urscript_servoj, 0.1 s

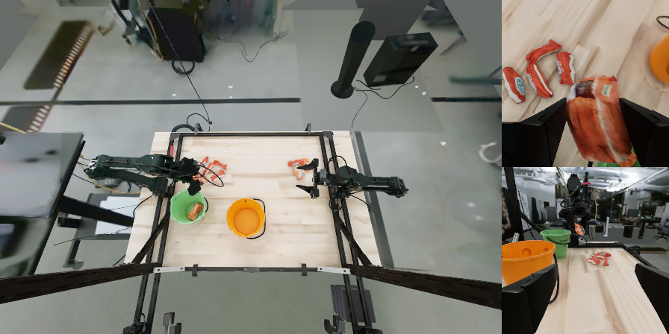R joints -1 0 1 -1 4 -3, 22 -217 195, 10 99 0, 99 -10 4, 80. L joints 0 53 48 -59 -9 -29, 22 242 166, 13 -45 -88, -87 -47 11, 50. Camera -287 -14 1044, 39 2 -92, 0 -100 -1
servoj([-0.0250, -0.0003, 0.0217, -0.0255, 0.0637, -0.0511]) # right
rq_move(0) # right
servoj([-0.0064, 0.9192, 0.8377, -1.0243, -0.1535, -0.5031]) # left
rq_move(97) # left

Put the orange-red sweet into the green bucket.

servoj([-0.2786, 0.9998, 1.0340, -1.2974, -0.1372, -0.6582]) # left
rq_move(232) # left
